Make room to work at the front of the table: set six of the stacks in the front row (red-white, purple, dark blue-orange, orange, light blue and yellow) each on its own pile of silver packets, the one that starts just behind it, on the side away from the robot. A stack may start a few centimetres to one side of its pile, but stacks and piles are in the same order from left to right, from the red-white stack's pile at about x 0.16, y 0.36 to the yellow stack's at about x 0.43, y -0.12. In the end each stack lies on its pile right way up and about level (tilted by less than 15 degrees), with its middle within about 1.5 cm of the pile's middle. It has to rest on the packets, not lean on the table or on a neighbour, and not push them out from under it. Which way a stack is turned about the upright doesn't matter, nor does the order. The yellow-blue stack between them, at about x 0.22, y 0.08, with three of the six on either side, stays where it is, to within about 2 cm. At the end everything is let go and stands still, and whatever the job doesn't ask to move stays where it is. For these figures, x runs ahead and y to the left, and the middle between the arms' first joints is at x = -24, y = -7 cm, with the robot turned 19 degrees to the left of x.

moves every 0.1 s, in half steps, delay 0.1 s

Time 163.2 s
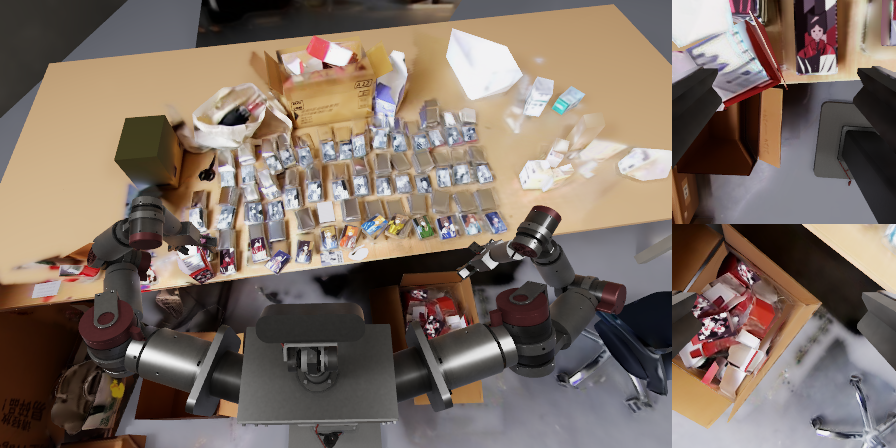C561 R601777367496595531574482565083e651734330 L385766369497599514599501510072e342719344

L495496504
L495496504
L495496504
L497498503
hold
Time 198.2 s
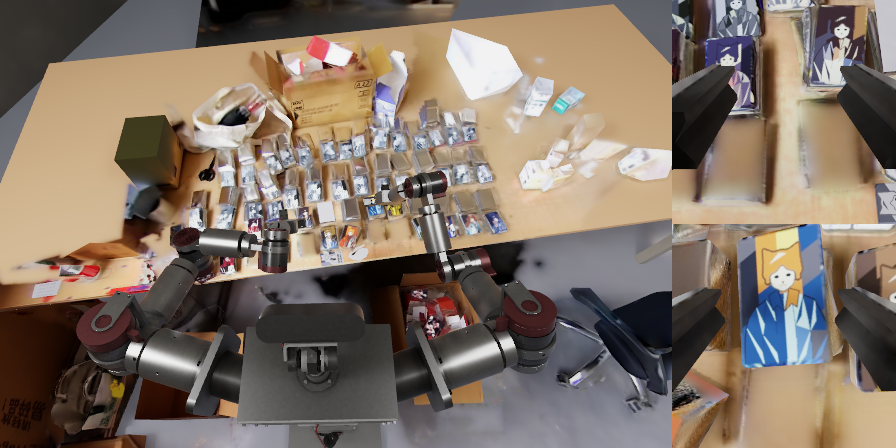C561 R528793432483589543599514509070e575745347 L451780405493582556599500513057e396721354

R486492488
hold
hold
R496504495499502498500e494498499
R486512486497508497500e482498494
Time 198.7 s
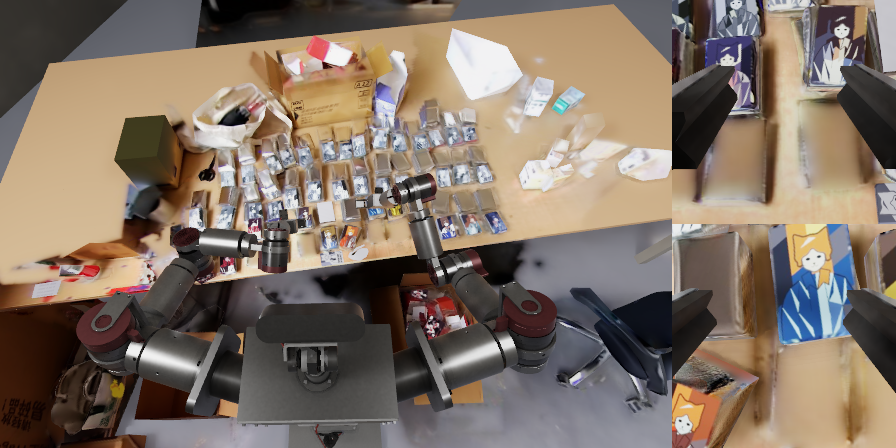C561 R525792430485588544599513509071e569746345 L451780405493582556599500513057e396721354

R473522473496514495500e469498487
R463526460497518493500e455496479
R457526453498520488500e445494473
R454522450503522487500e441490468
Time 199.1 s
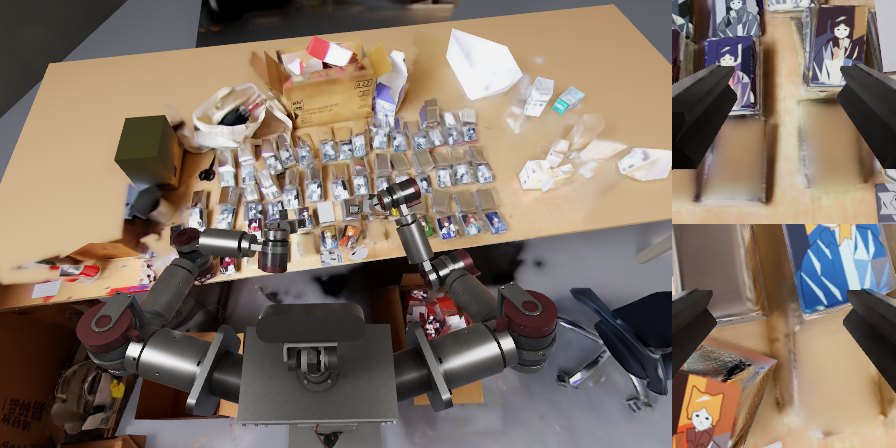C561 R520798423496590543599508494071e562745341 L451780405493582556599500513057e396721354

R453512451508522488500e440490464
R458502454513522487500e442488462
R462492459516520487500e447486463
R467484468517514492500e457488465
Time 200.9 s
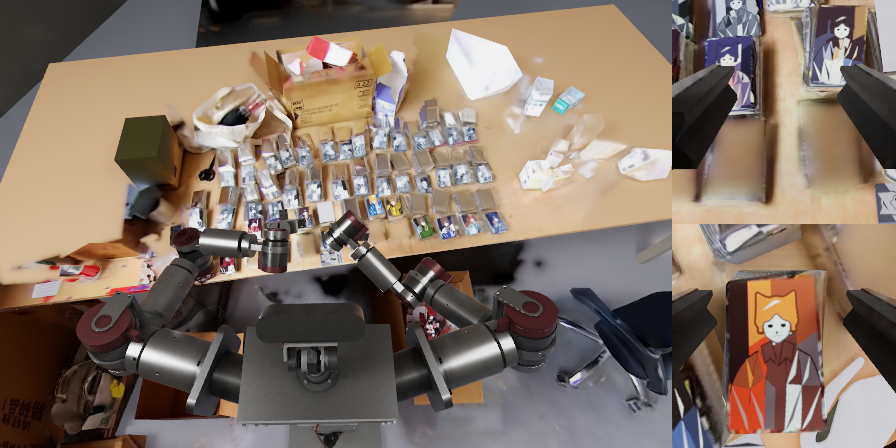C561 R508803410516582555596500471071e546744329 L451780405493582556599500513057e396721354

R500520500e510506510
R503510503502500499460
R501502502502500499460
R500498500500500500460
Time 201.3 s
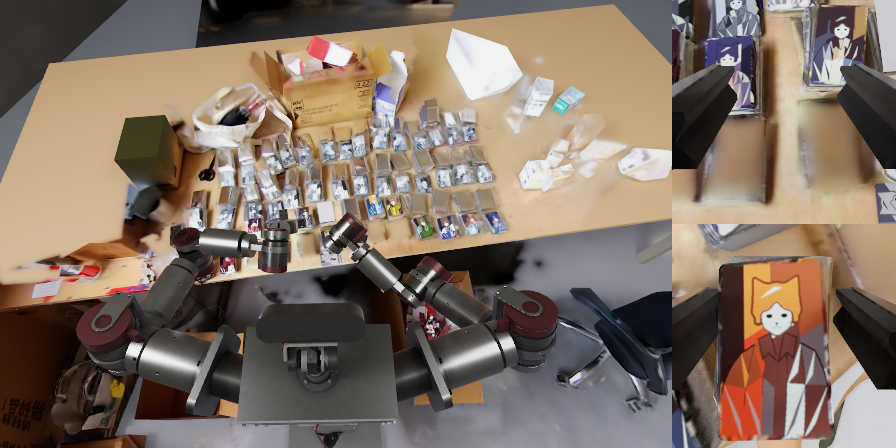C561 R508806410517582555596500471050e547744329 L451780405493582556599500513057e396721354

R500500500500500500460
R500500500500500500460
R500500500500500500460
R500482500
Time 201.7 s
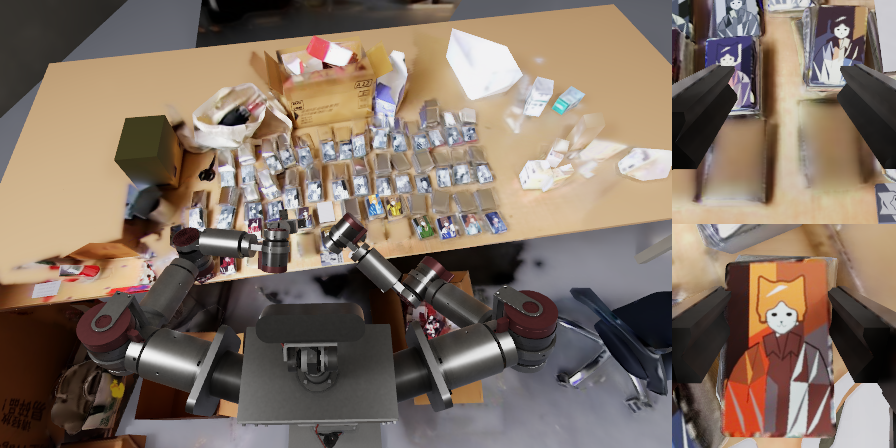C561 R508806410517582555596500471050e547744330 L451780405493582556599500513057e396721354

R500466500
R498448501
R500438503
R498444522501492502490
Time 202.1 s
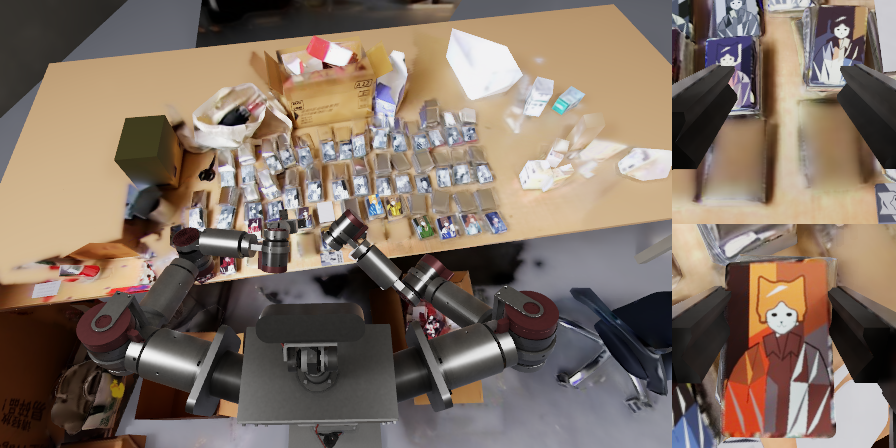C561 R509797410517582555596500471050e547742332 L451780405493582556599500513057e396721354

R497452538501482502490
R500460548500480500490e527490540
R501464553500480500490e527486543
R503476536501488502490
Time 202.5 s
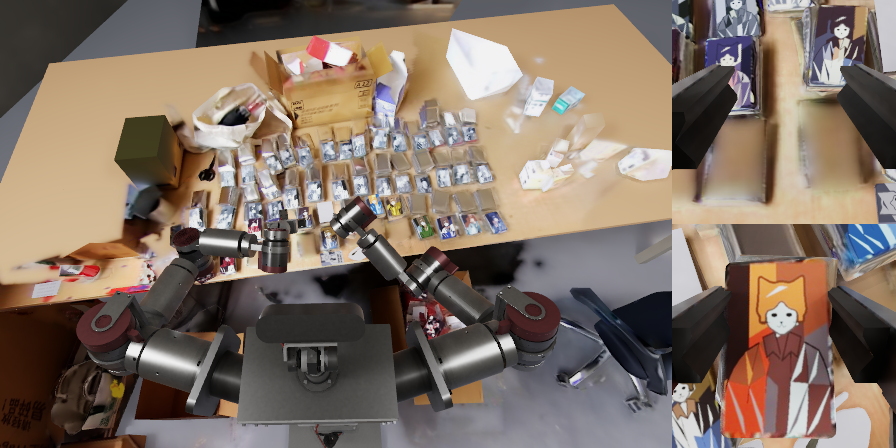C561 R508788418509582557599499486050e550740337 L451780405493582556599500513057e396721354

R504492512
hold
hold
hold
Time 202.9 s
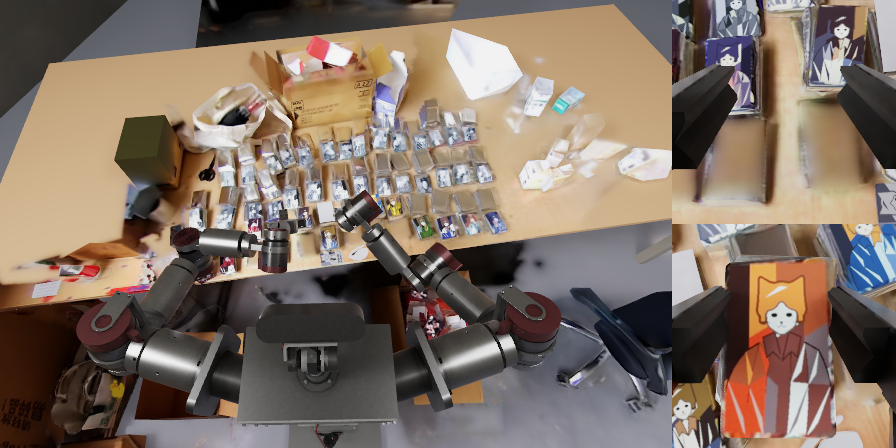C561 R508787420508582557599500487050e552739339 L451780405493582556599500513057e396721354

R498504510500496500490
R496506521500490500490
R500506526500488500490
R501506527500488500490
R500506526500488500490
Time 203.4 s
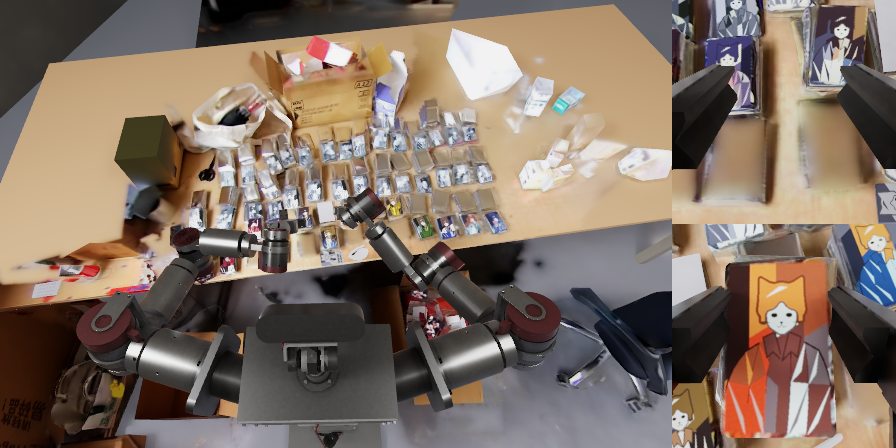C561 R507788424503581558600500495050e554740341 L451780405493582556599500513057e396721354

R500508526500488500490
R500508526500488500490
R500508526500488500490
R500508526500490500490
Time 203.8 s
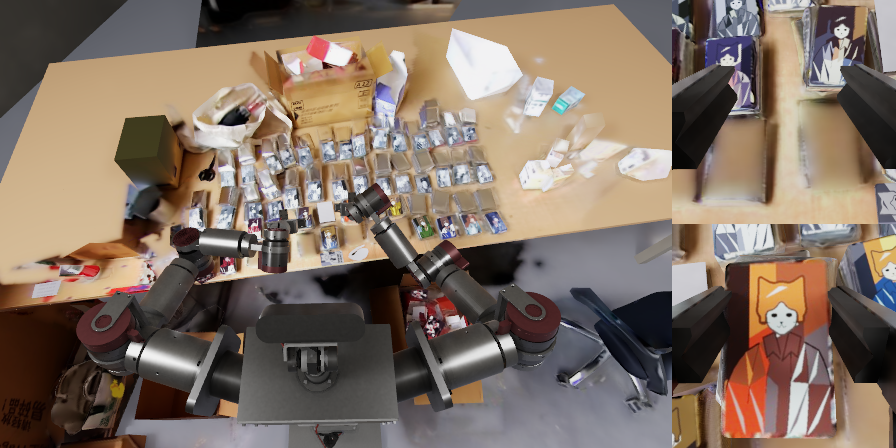C561 R507789430498581558600500505050e557740343 L451780405493582556599500513057e396721354

R500508526498490501490
R500508526500488500490
R500508526501488502490
R500510526500488500490
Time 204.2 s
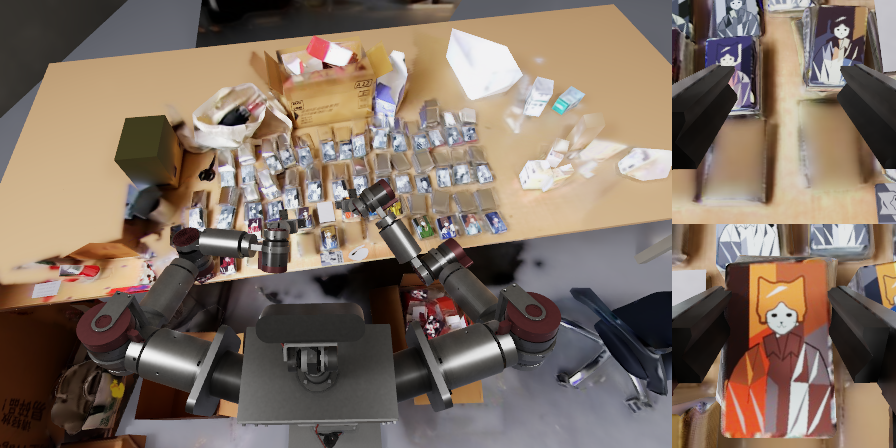C561 R506791435492581558599500514050e559740345 L451780405493582556599500513057e396721354

R502512524500490500490e504498502
R500512523500490500490e502500499
R499514521498490501490
R500518516498492501490
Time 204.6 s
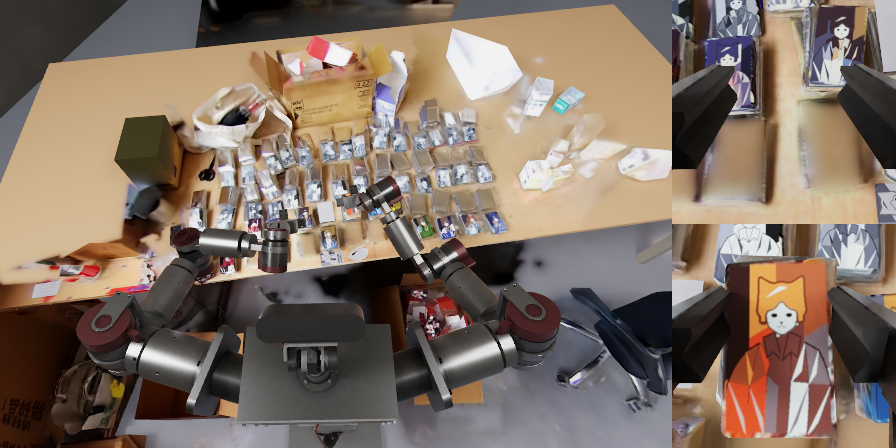C561 R506794439488582556597499522049e561739346 L451780405493582556599500513057e396721354

R500522513500494500490
R501522507
R501520502
R500510500500500500514
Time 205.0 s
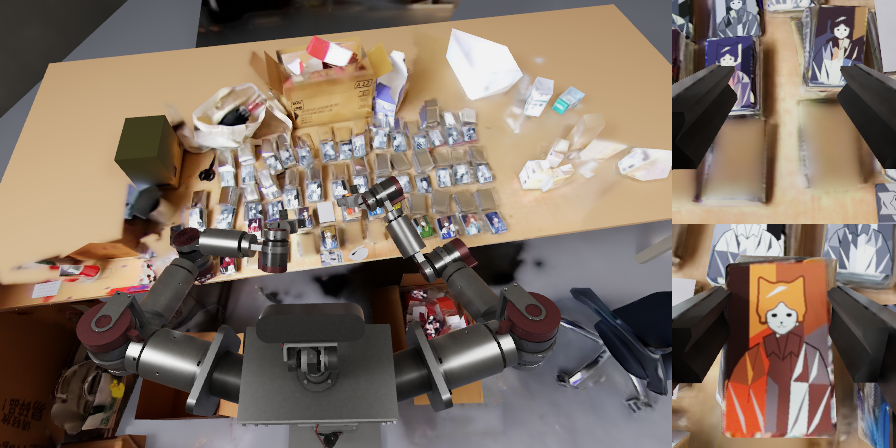C561 R506798441486582556597500525049e562739346 L451780405493582556599500513057e396721354

R500502500500500500513
R500468500500500500511
R502440499
R510436484e495502494
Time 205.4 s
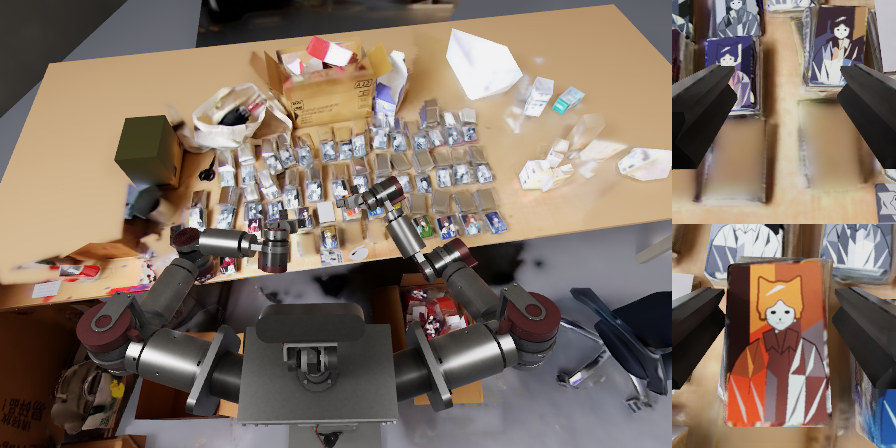C561 R507793441486582556597499525060e562740346 L451780405493582556599500513057e396721354

R521448465e501520482
R525464452
R528468452
R517482471
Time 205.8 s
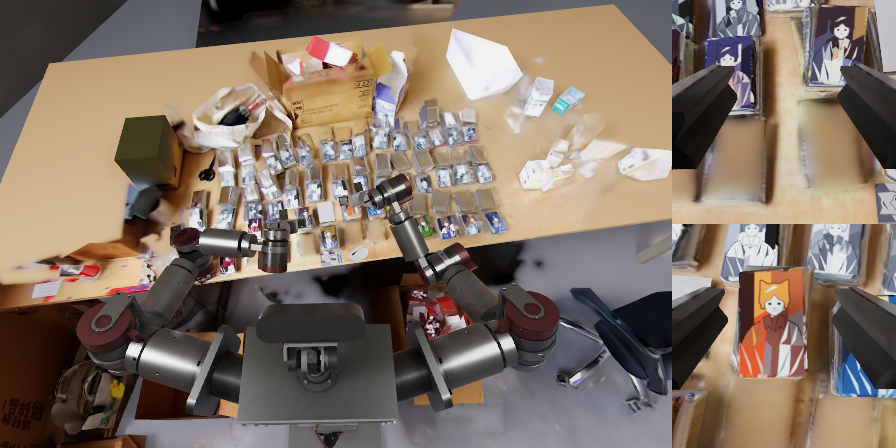C561 R511782433486582556597500525060e562742344 L451780405493582556599500513057e396721354

R507498492
hold
hold
hold
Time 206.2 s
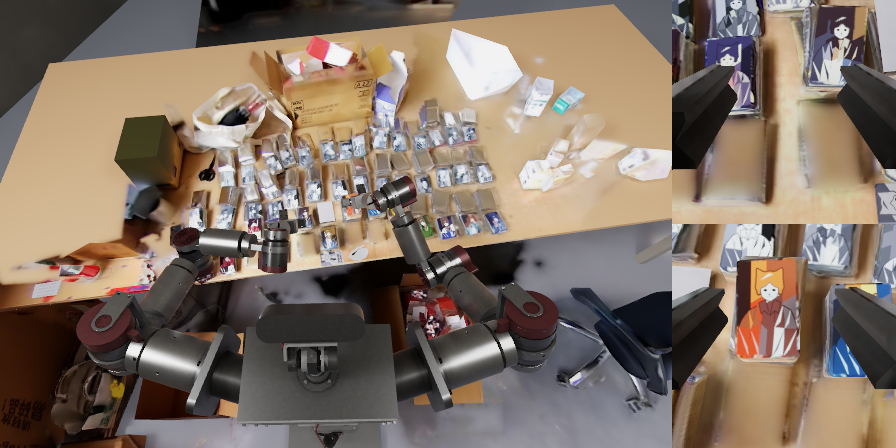C561 R512782432486582556597500525060e563743344 L451780405493582556599500513057e396721354

hold
hold
hold
hold
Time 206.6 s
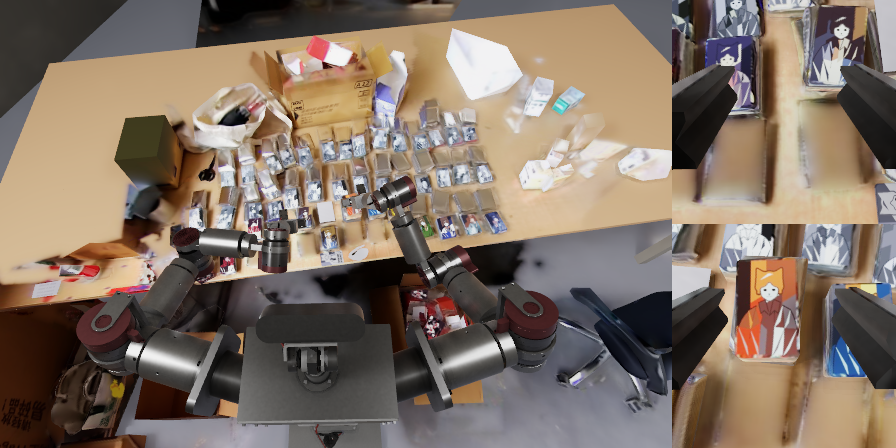C561 R512782432486582556597500525060e563743344 L451780405493582556599500513057e396721354

hold
hold
hold
hold
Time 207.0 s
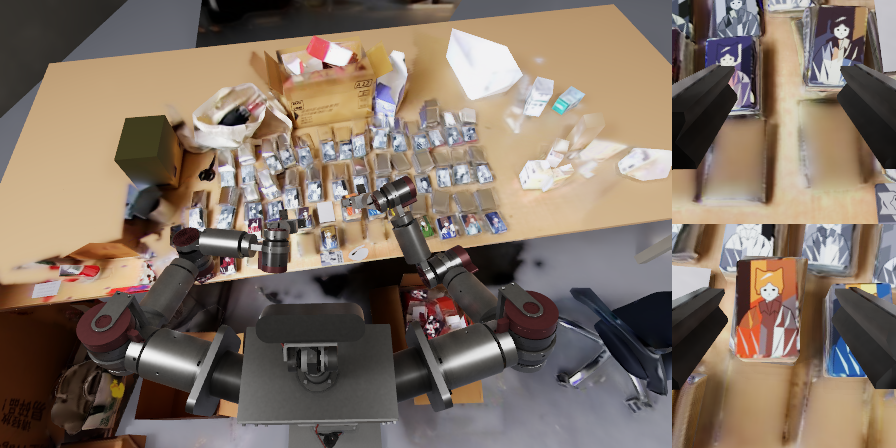C561 R512782432486582556597500525060e563743344 L451780405493582556599500513057e396721354

hold
hold
hold
hold
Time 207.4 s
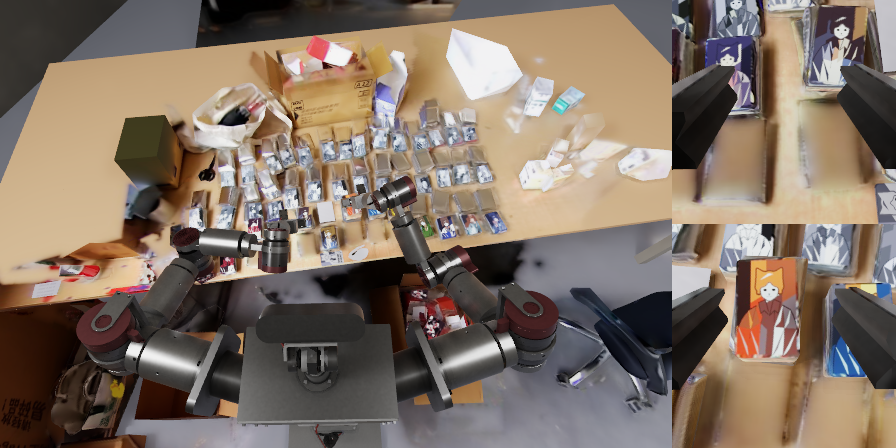C561 R512782432486582556597500525060e563743344 L451780405493582556599500513057e396721354

done
